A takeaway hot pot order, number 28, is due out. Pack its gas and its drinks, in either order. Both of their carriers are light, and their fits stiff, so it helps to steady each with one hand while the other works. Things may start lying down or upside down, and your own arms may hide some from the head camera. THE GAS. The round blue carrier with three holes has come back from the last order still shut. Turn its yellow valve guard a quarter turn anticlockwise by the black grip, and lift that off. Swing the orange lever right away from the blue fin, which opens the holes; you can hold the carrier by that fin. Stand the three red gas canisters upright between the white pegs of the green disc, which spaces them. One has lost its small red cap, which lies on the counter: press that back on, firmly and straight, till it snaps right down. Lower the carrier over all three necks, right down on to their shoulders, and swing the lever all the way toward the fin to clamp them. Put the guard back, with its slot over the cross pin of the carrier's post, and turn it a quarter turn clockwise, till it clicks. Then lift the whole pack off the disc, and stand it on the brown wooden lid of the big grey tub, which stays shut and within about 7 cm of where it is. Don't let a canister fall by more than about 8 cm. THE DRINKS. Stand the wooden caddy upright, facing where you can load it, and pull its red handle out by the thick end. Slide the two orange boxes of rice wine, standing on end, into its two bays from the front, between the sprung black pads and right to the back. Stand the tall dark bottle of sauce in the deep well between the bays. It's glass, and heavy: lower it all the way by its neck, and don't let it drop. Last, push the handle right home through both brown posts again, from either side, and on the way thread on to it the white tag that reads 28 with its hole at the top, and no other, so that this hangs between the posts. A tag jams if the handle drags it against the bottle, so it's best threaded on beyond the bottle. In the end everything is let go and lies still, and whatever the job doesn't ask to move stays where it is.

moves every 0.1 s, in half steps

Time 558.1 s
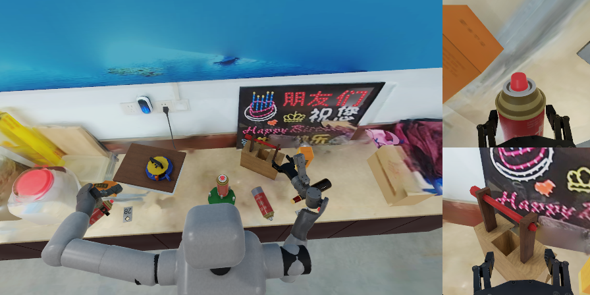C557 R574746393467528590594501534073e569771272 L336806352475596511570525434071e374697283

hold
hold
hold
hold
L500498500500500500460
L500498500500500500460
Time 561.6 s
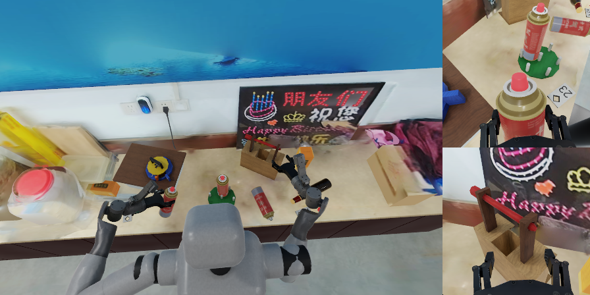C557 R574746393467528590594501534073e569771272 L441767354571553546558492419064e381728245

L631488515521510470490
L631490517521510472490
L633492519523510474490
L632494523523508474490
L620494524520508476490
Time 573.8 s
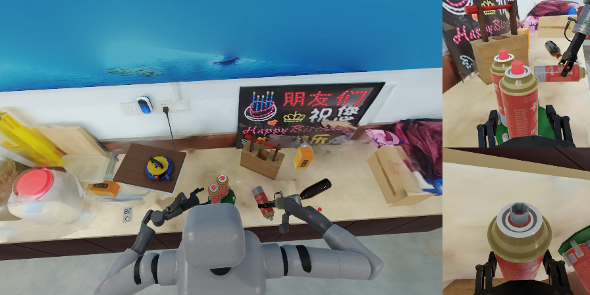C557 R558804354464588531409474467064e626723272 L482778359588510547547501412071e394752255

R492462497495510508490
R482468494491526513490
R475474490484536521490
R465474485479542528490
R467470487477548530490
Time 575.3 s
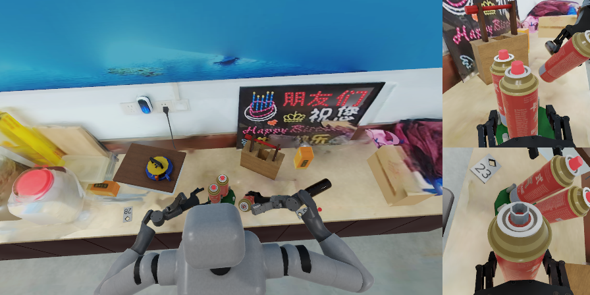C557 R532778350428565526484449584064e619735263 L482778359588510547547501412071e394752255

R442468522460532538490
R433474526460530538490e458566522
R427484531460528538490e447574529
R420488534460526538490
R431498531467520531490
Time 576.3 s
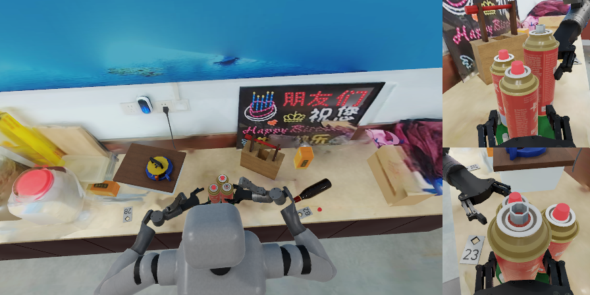C557 R508776360413543525528500596064e601757272 L482778359588510547547501412071e394752255

R498494502
R498492500
R498492500
R498494500
R498494500
R498494500
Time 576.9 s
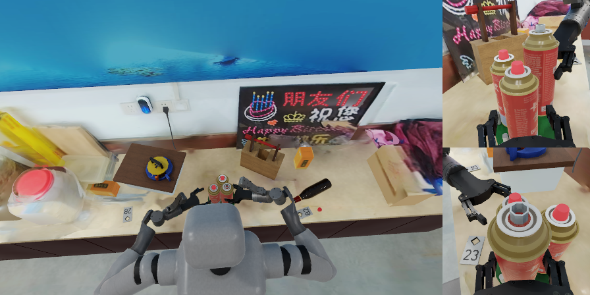C557 R507776360413543525528500596064e601757272 L482778359588510547547501412071e394752255

R498496500
hold
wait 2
R502502502
R504506504
R504514504
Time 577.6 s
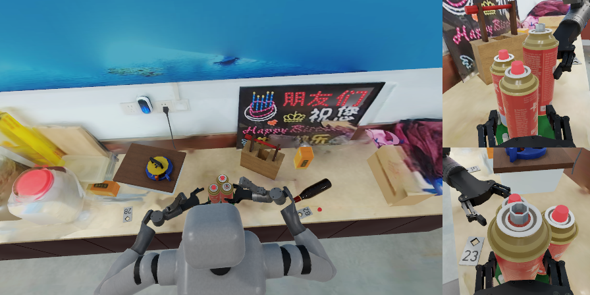C557 R507776361413542525528500596064e601757272 L482778359588510547547501412071e394752255

R504518502
R502524500
R500530500
R500538498
R500544496
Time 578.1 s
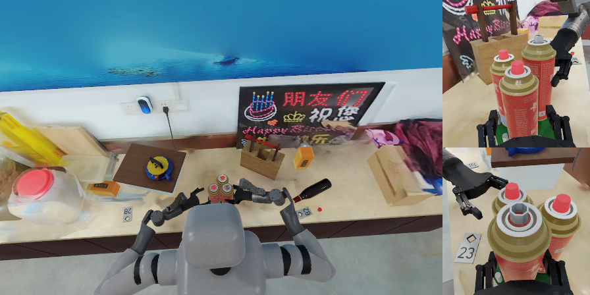C557 R508781361413541526528499596064e600758272 L482778359588510547547501412071e394752255

R500542496
R500534496
R500524498
R500520498
R500514498
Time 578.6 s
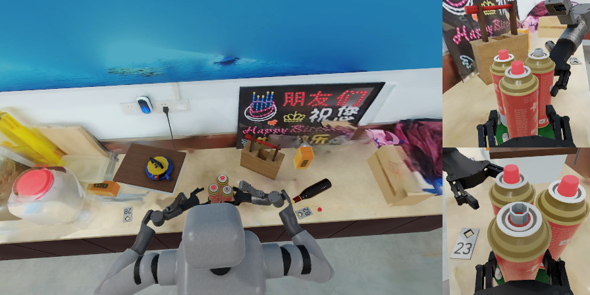C557 R508787361413542526528499596064e599759271 L482778359588510547547501412071e394752255

R500508498
R500506498
R500506498
R500506498
R500506498
R500506498
R500504498
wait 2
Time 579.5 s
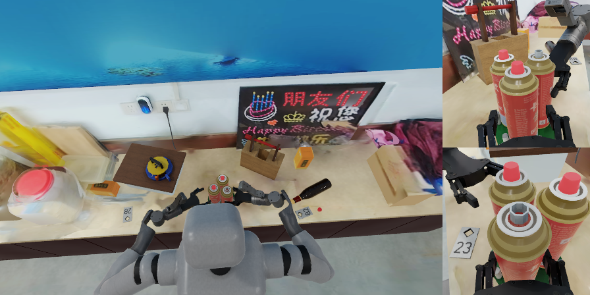C557 R508788361413542525528500596064e599759271 L482778359588510547547501412071e394752255

R500502498500500500514
R500502498500500500510
R502502498498500500509
hold
hold
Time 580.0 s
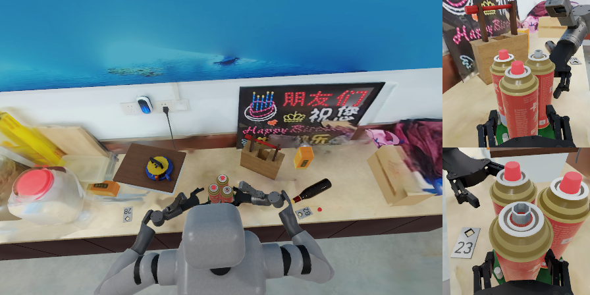C557 R508788361413542525528500596072e599758271 L482778359588510547547501412071e394752255

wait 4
R510496499
R520490496
R537482490
R548478485
R560490486500504500500
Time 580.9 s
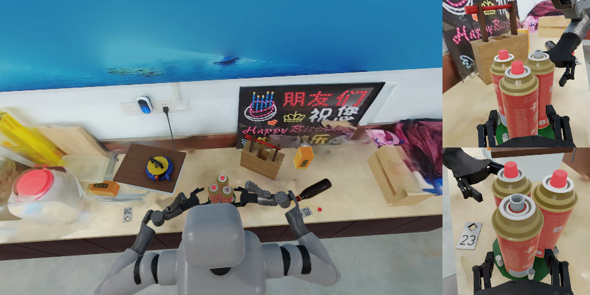C557 R516784359413542525528500596072e603755267 L482778359588510547547501412071e394752255

R565502488496508500500
R584518488490512497500
R599526490490514497500
R615530491486516495500
R622530490485518492500
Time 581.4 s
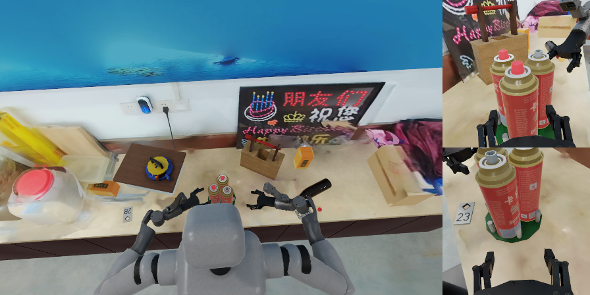C557 R540788356417546531539508592072e609747258 L482778359588510547547501412071e394752255

R624526490485516489500
R624522488483514488500
R626516490483514486500
R628516490483512484500
R626512490484510482500
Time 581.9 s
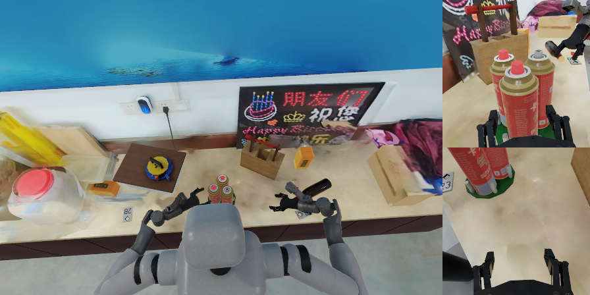C557 R571792354426559533550515585072e616737254 L482778359588510547547501412071e394752255

R625510492484512480500e538438506
R626508490486512479500e536434505
R626512484486510477500
R624514482488512477500
R626516484490516475500
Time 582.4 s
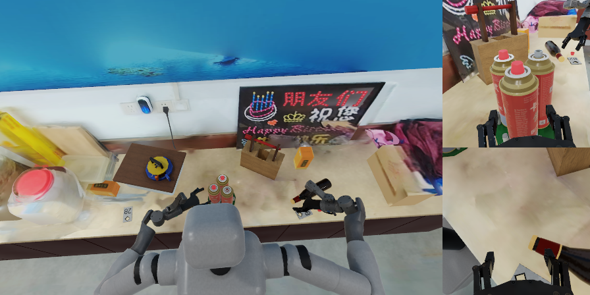C557 R599794351441574532560514578072e622726254 L482778359588510547547501412071e394752255

R624520482492520477500e511464493
R621522480494520477500e509466491
R609526476494520479500
R594526479498520484500
R576524483499518488500
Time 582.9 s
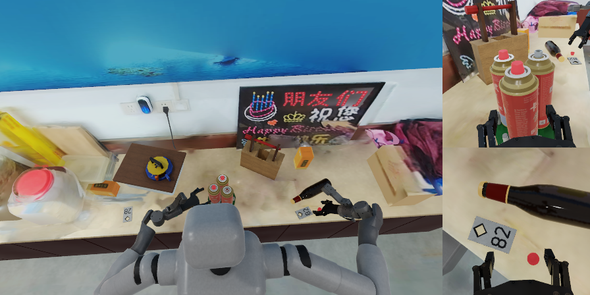C557 R630800347463585538576504565072e623720252 L482778359588510547547501412071e394752255

R562522484501516490500
R541514488501510492500
R525510490500506496500e502488496
R512506497e504486500
R507504495
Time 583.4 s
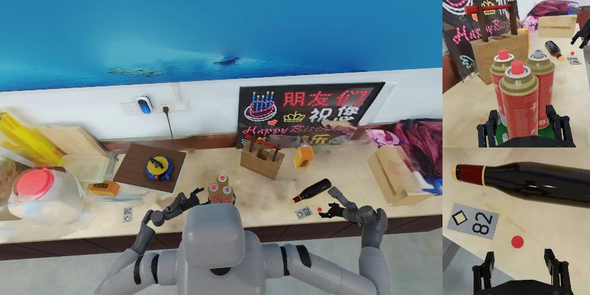C557 R638802345470586541580500560072e623720251 L482778359588510547547501412071e394752255

R502502496
hold
hold
hold
R496510502500500500468
R493518505500500500468
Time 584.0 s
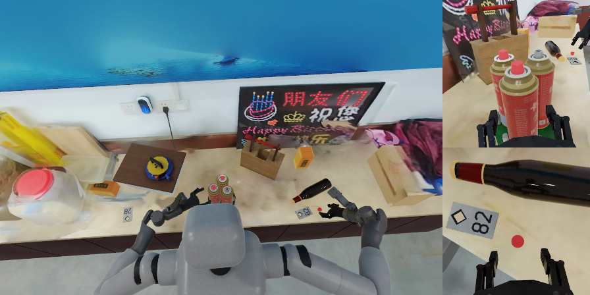C557 R637803345470586540580500559054e623720251 L482778359588510547547501412071e394752255

R489526511500500500479
R489528513500500500495
R489528513
R489526513
R491520511
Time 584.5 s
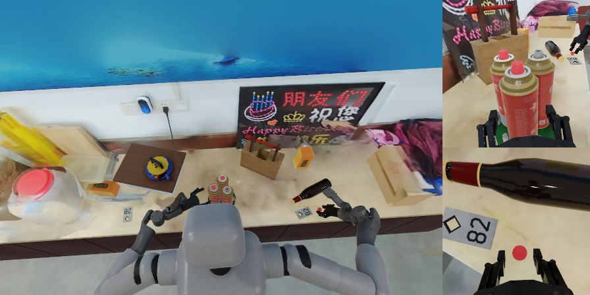C557 R635810348470586540580500559041e623721254 L482778359588510547547501412071e394752255

R493516509
R497508508
R498502504
hold
hold
hold
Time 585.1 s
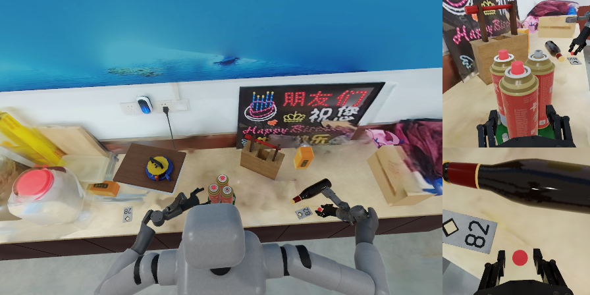C557 R634811349470586540580500559041e624722256 L482778359588510547547501412071e394752255

R500500502500500500460
R498500502500500500460
R498500500500500500473
R500500500500500500481
R500502500500500500481
R500502500500500500481
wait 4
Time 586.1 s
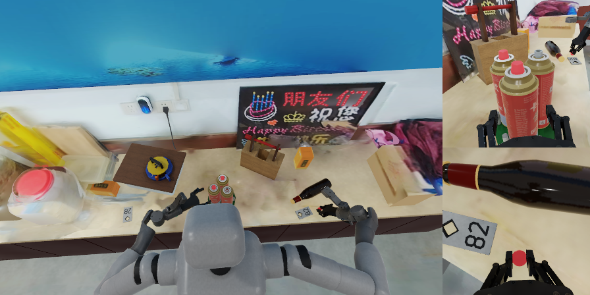C557 R634811349470586540580500559020e624722255 L482778359588510547547501412071e393752255

R500488500 L494490495495500493464
R500476500 L489480491487500489464
R485468505502498504490 L479464490474500479475
R473466507505496509490 L473448489463502470493
R446462519512492517490 L478444500455504464500
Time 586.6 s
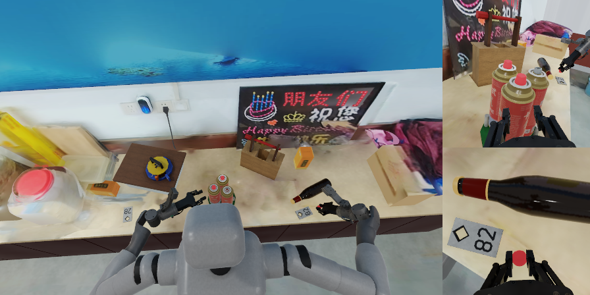C557 R630805351465584542579503561020e623721254 L478770357589503545544470415036e392750254

R425460527516488524490 L487442511454506461500
R406454533519486528490 L497444526454510459500
R396450534523486530490 L504446537456512458500
R390450532525486531490 L514452542456512458500
R388450531525488529490 L522456544456514458500
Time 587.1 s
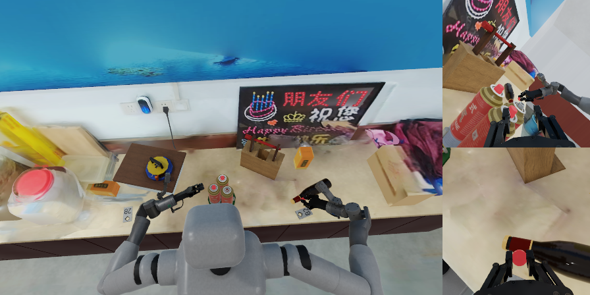C557 R609794358443565550571509570020e621726253 L479757362591488538518428433036e394754261

R387448529526488527490 L528460541456516458500
R389448527526486525490 L531462537458516458500
R389448525526486523490 L528470525467514465500
R387448525528486523490 L525476516473512471500
R383446521528486521490 L517484510482508482500
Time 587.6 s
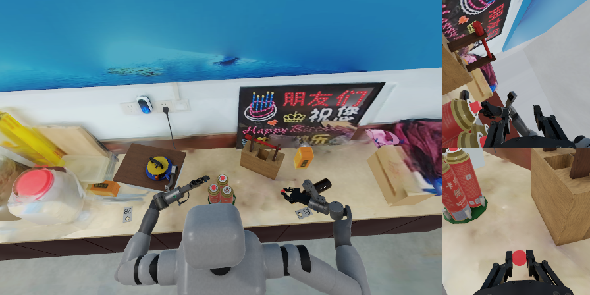C557 R581782365425538555561506579020e616735252 L485748369589469534482409463036e404762272

R386446519528486521490 L512490505489506489500
R386446517528486521490 L506496503495502493500
R386448517526486521490
R384446515528484519490
R384446513528484519490
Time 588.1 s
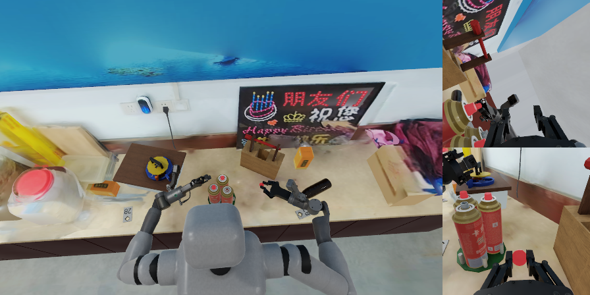C557 R552769369415511551551495586020e610747257 L487747370588466533477408467036e406763273

R384446511528484519490
R385446509529484517490 Le489492505
R385446507529484517490 Le487492505
R385444505528482519490e433554552
R387448503528482519490e428552557
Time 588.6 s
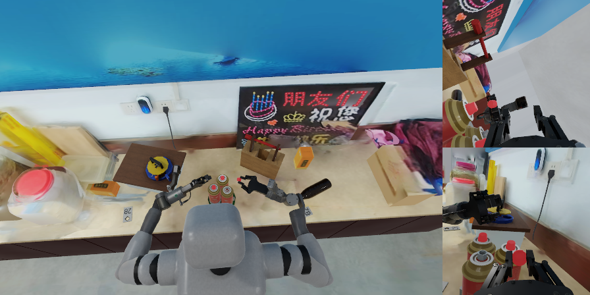C557 R523757371408486537540480590020e597760268 L487748370588466534477408468036e405762273

R389446503528482519490 L498496500
R400454500525482516490 L498496500
R410458499523484514490
R428468499517486512490
R442474498513488509490
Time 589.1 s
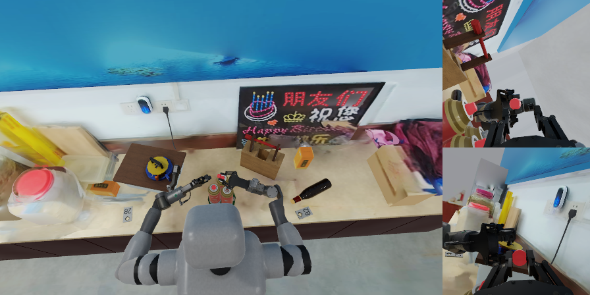C557 R498745370408466518530465589020e582767282 L487747370588466534477408468036e404762273

R462484500509494507490
R476488500508496505490
R488494499e501498512
R496498500e507496507
hold
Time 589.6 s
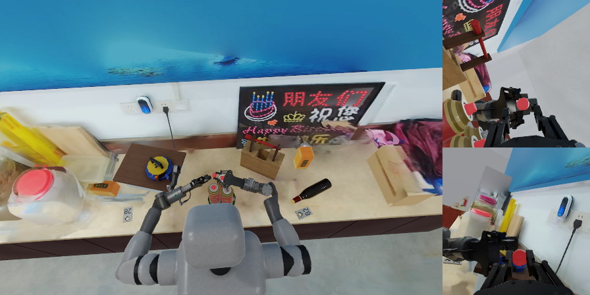C557 R493743370408463514528462588020e579767286 L487747370588466534477408468036e404762273

hold
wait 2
L508494503
L516488506498502500500
L524486506
L526488504
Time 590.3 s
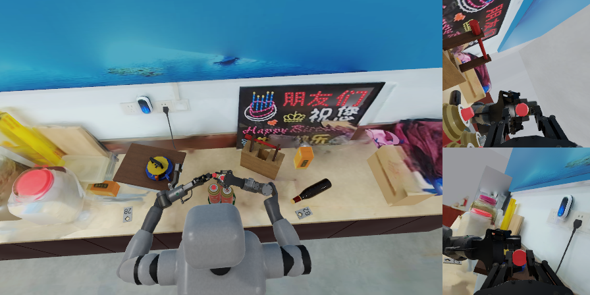C557 R493744370408463514528462588020e579767286 L490745371588466533477408469036e405763274

L524490504
L520492504
L512496501
L504498500
hold
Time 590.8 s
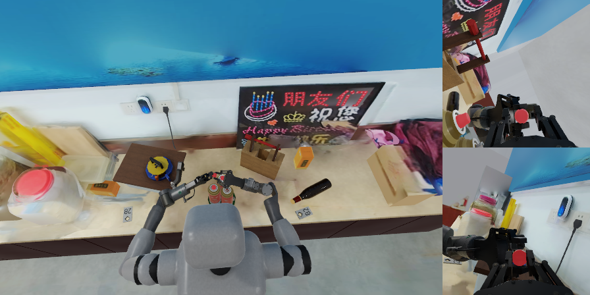C557 R493744370408463514528462588020e579767286 L493744372588466533476408468036e407764276

hold
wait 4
L502502500500502500464
L502502500500502500464
L500500500500500500477
L500500500500500500481
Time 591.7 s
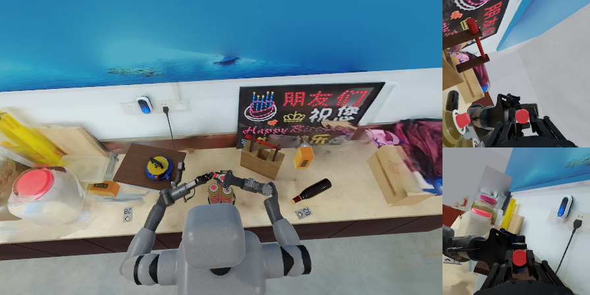C557 R493743370408463514528462588020e579767286 L493744372588466532476408469020e407764276

L500500500500500500481
L500500500500500500481
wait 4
R500500500500500500517
R500500500500500500517
R500500500500500500515
hold
hold
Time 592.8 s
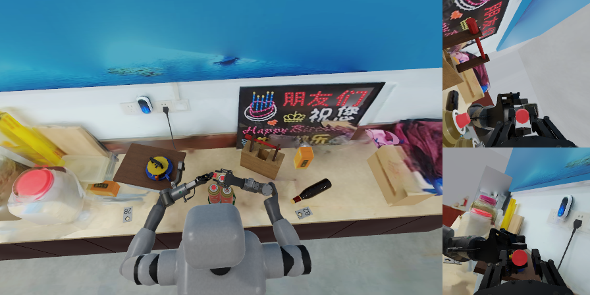C557 R493743370408463514528462588036e579767286 L493744372588466532476408469020e407764276

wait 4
R510504499
R520508496
R534514497
R542518500
R540504518498506496500e536484503
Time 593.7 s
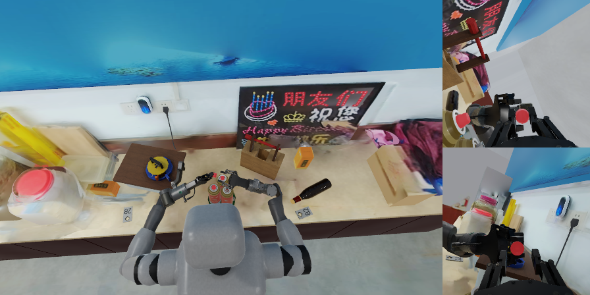C557 R500745370408463514529462588036e582766285 L493744372588466532476408469020e407764276

R535488534501510494500e535482511
R534468545502514498500 L492502495502500502490
R537456558500520502500 L485504492504500504490
R535478554500516502500 L489500489512506517490
R530504545500510502500 L499494488519512528490
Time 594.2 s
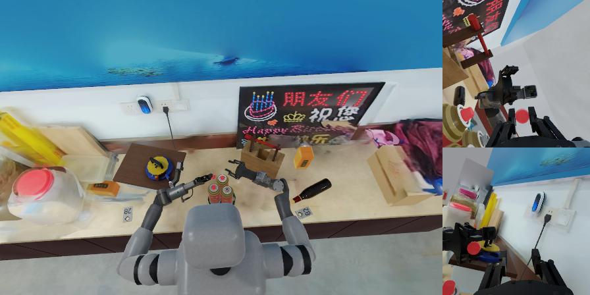C557 R509740382411463526540462584036e587764288 L491745370592472528483408464020e404761278

R523514534 L507482489530520539490
R514510521 L513482485538524546490e453444568
R507504511 L515480487542524546490e457436574
R502502504 L517484486542526546490
L521486488542526544490
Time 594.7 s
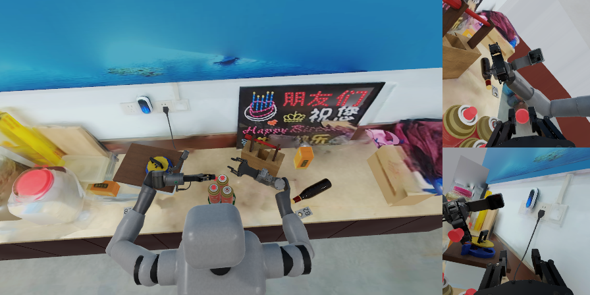C557 R512742386411463528541463583036e586764290 L495743367600507504508423436020e396748294

L525490490544526542490
L529498489546528541490e489432569
L531506487546528541490e494430566
L533522487548524543490
L536530485548524541490
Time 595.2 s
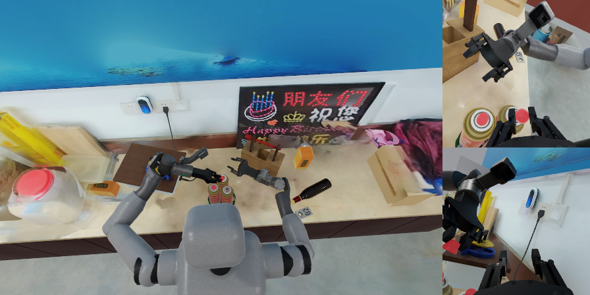C557 R512742386411463528541463583036e586764290 L502747365589546494514461409020e395734310

L538540478545524538490
L534548477544520540490
L528546479537516536490
L524540478529514529490
L515530485520508520490
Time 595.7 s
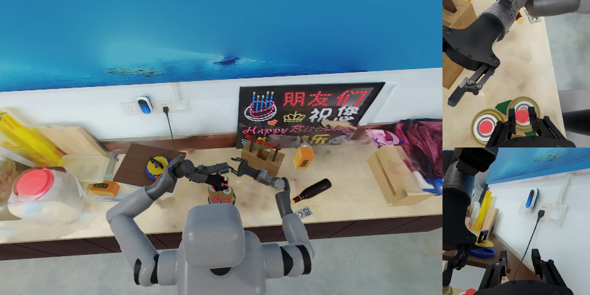C557 R512742386411463528541463583036e586764290 L509758362569572502507497400020e399728318

L511518485511506513490e503478514
L505508492505504507490e499482508
hold
hold
hold
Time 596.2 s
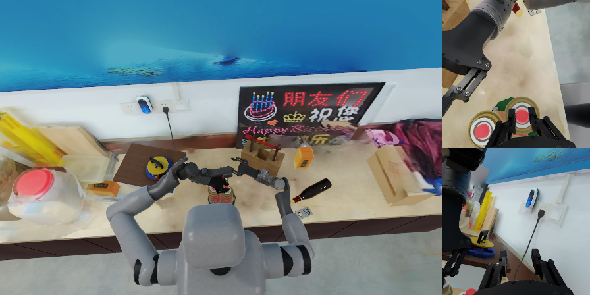C557 R512742386411463528541463583036e586764290 L510760360566575504505500400020e399726319

L500502498500500496490
L500506498
L500512500498500496490
L500512500
L496518502
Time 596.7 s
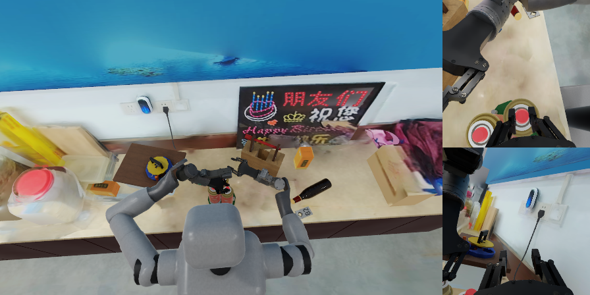C557 R512742386411463528541463583036e586764290 L510761360569573503504501400020e399727318

L498518502
L498516500e494492499
L496516500498498502490e494488499
L490518499
L492516497496498504490
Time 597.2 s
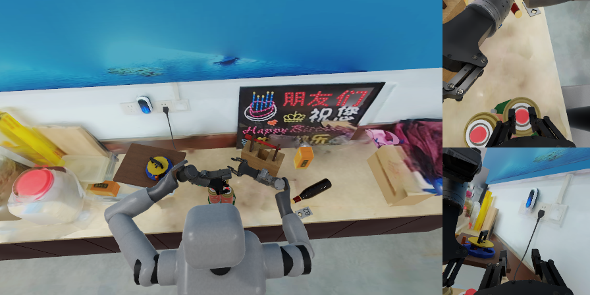C557 R512742386411463528541463583036e586764290 L510764360569573503505500400020e398726318

L492520497496498504490
L492522495496498504490
L492524495495498506490
L490526495495498506490
L490526495495498506490
L490524495496498504490e496492500
L490524495496498504490e496492500
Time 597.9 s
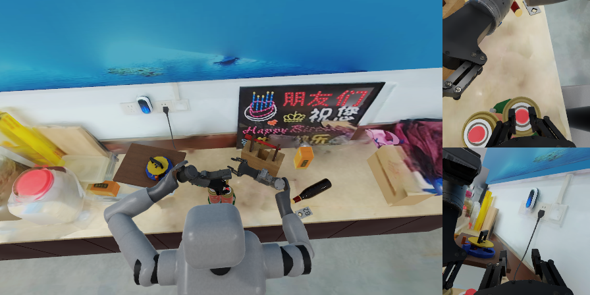C557 R512742386411463528541463583036e586764290 L510765360568573503505500400020e398725318

L490520495496498504490
L490520495495498506490
L492520495495500506490
L492518495
L492518495
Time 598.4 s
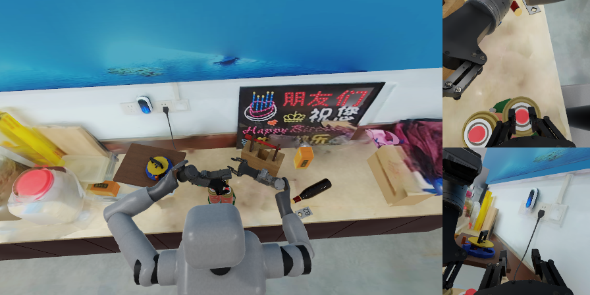C557 R512742386411463528541463583036e586764290 L510765360568573503505499400020e398724318

L492520495
L492520495
L492518495
L492518495
L492520495
L496508498498500502517
L500498498500500500517
L500498498500500500514
L500496500
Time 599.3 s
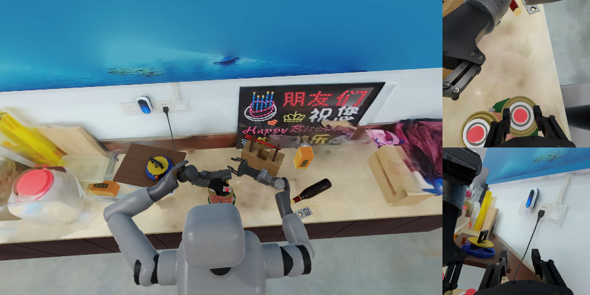C557 R512742386411463528541463583036e586764290 L510765360568574503505499400035e398724318

hold
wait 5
L500486502
L500474502
L493464509
L485462513500498500500
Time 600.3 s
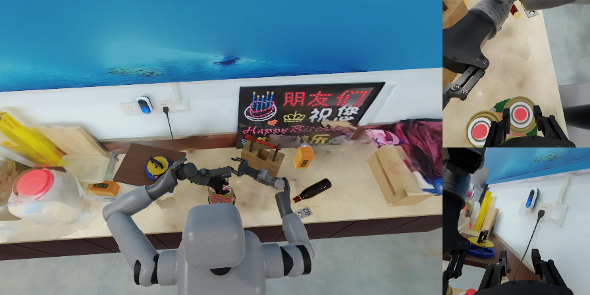C557 R512742386411463528541463583036e586764290 L509760360568573502504499400035e397723319

L457468534500490502500
L435476550500488504500
R492500501497500492500 L411476564500482504500
R482500502493500485500 L399472571500478502500
R466500501484498474500 L391472572500476500500
